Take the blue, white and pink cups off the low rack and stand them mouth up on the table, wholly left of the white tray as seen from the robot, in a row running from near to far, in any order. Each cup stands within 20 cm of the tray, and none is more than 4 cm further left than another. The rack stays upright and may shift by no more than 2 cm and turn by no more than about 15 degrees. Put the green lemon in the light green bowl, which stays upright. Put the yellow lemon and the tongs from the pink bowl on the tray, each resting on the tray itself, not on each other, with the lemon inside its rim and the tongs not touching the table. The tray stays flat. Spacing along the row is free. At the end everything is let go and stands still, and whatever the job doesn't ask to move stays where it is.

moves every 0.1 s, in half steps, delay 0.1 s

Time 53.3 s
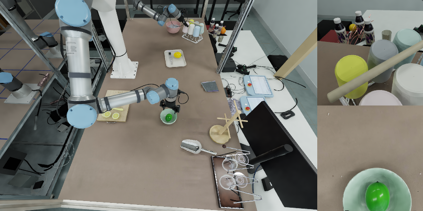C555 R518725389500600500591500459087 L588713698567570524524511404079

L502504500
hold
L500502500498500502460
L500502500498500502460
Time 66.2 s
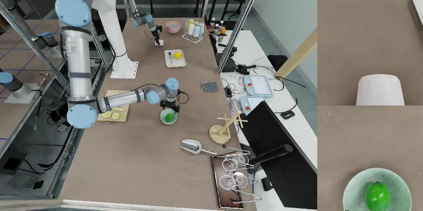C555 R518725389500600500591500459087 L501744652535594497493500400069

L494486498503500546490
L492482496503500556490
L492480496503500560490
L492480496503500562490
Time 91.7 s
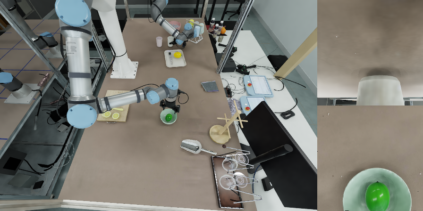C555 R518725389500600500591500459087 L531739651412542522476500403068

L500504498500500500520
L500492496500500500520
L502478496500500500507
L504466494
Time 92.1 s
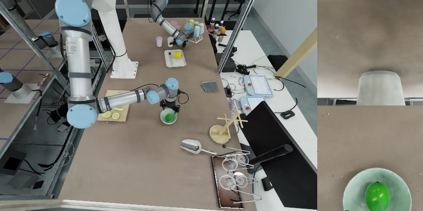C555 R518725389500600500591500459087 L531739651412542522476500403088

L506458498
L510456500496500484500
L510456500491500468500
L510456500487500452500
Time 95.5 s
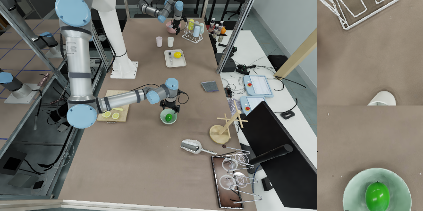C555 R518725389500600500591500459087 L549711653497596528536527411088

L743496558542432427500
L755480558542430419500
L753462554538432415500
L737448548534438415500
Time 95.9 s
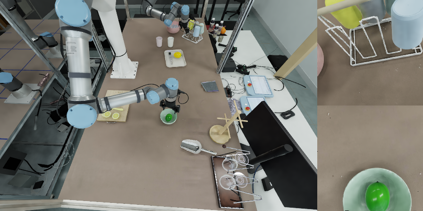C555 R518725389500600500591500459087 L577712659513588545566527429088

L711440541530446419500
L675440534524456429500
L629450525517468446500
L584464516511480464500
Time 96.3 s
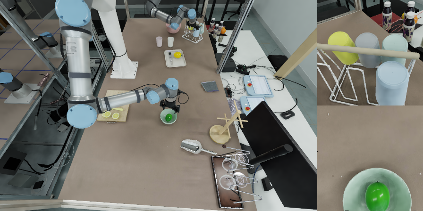C555 R518725389500600500591500459087 L605706665529573562587507451088

L548476509506488480500
L526486505504494490500
L514492504502498494500
L508494504
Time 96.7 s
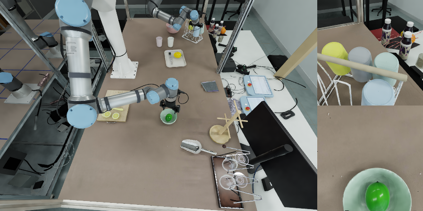C555 R518725389500600500591500459087 L610703665532569565590500455088

L506496504
L504496504
L502498504
L502498504
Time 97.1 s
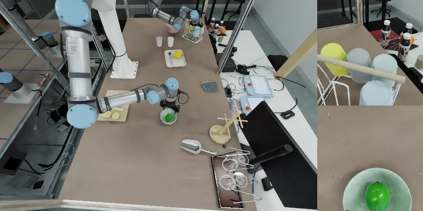C555 R518725389500600500591500459087 L611703666533568565590499455088

L500498504
L500498504
L500498504
L500498504
L500498504
L500498504
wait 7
L504508506500500500491
L506516512500498500491
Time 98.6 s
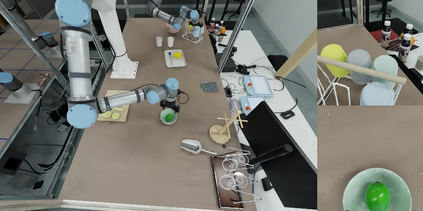C555 R518725389500600500591500459087 L611703666533568566590499456088

L510524520500498500491
L513530526
L513532528
L515534528
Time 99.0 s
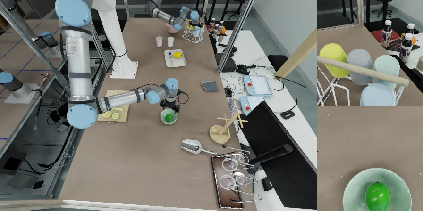C555 R518725389500600500591500459087 L612705668533568566590499456079

L515534528
L513536530
L513536532
L513536532
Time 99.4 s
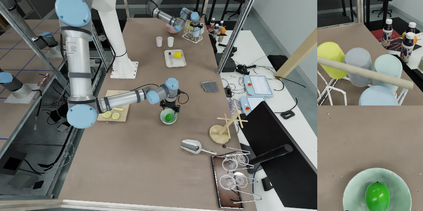C555 R518725389500600500591500459087 L614709672533568566590499456079

L513532528
L511526524
L508520518
L506514512
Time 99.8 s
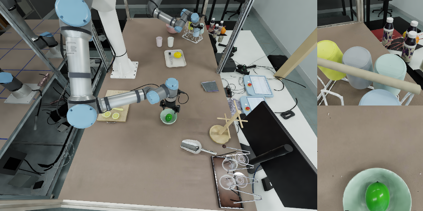C555 R518725389500600500591500459087 L615712675533568566590499456079

L504510508
L502506504
hold
hold
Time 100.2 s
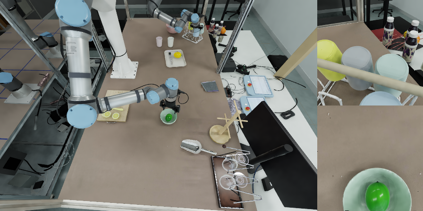C555 R518725389500600500591500459087 L615714676532568566590499456079

L500502500500500502460
L500502500500500502460
L500502500500500500460
hold
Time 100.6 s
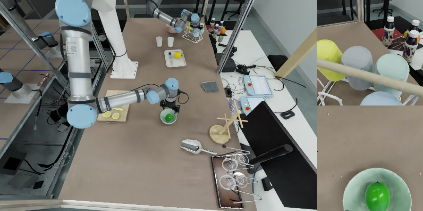C555 R518725389500600500591500459087 L615714676532568566590500456071

L500488496500500500460
L498478496500500500460
L496466494500500500460
L496456494500500500460
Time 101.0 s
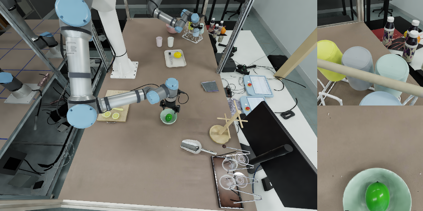C555 R518725389500600500591500459087 L615713676532568566590500456064

L494454494
L494452494
L494452494
L496452496
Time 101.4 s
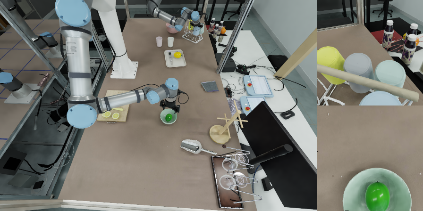C555 R518725389500600500591500459087 L615707675532568566590500456064

L496452496
L496452496
L496450496
L496450496
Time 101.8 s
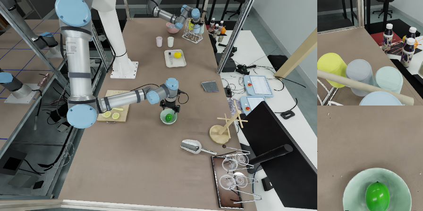C555 R518725389500600500591500459087 L614701674532568566590500456064

L496450498
L496450498
L496450498
L496450496
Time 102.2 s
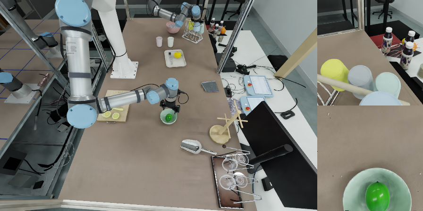C555 R518725389500600500591500459087 L614695674532568566590500456064

L498450496
L498452496
L496452492500512512490
L494452490501522524490
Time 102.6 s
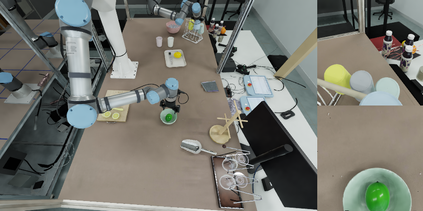C555 R518725389500600500591500459087 L613690674532568566590500456064

L490452488503534536490
L488452486503540544490
L488452486503544548490
L488452484503546550490
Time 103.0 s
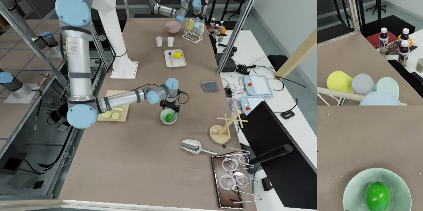C555 R518725389500600500591500459087 L612685674530571563583512446064

L488452484503546550490
L486452484503548550490
L486452484503548550490
L486452486503548550490
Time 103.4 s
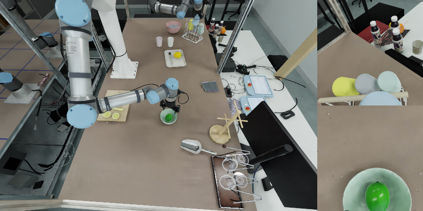C555 R518725389500600500591500459087 L611679672526576559567529432064

L486452486505548552490
L486452486505548552490
L486452486505548552490
L486452486503546552490
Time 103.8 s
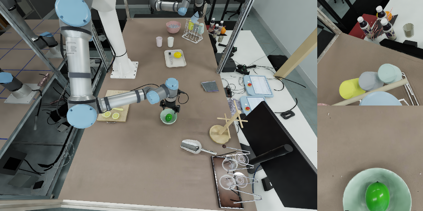C555 R518725389500600500591500459087 L609674671521580556544543421064

L486454486503546552490
L486454486503546550490
L490464490503536538490
L494474492503524526490
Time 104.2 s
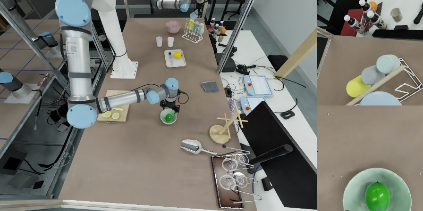C555 R518725389500600500591500459087 L607667669513583554515552416064

L496484496500514514490
L498492496500506508490
L500496498
hold
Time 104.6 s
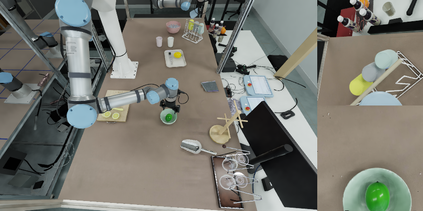C555 R518725389500600500591500459087 L606666669511584553507553415064

hold
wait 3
L498506496500504502490
L494528488502510510490
L487558474505522522490
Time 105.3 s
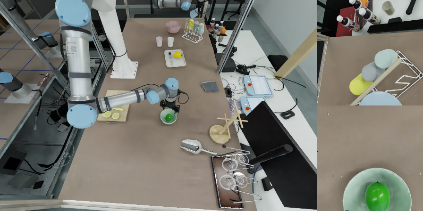C555 R518725389500600500591500459087 L607666669510584553506553415064

L477598459507534536490
L465636443509548552490
L450670429512560564490
L434696422512570576490
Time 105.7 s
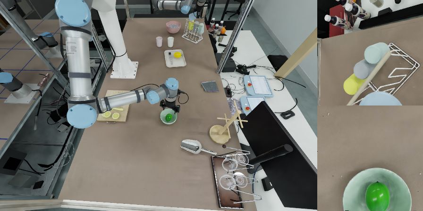C555 R518725389500600500591500459087 L604678664505584555485555418064

L418714416512578584490
L404724414510582590490
L420674434508564570490
L412672436506564572490
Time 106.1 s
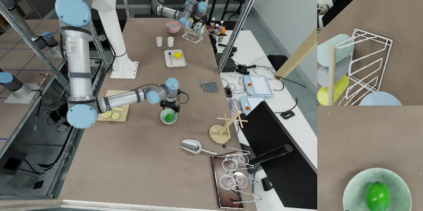C555 R518725389500600500591500459087 L594703654494581559442546432064

L405670440504564572490
L393674441504566576490
L387672443502564578490
L391656449502560572490
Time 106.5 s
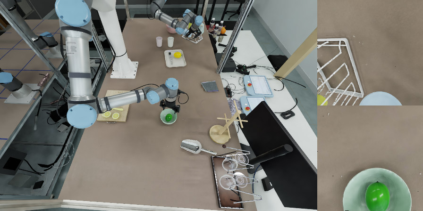C555 R518725389500600500591500459087 L583723648486576563416525452064

L405630458501550562490
L425596470501538546490
L449564479501524530490
L470538487500514516490
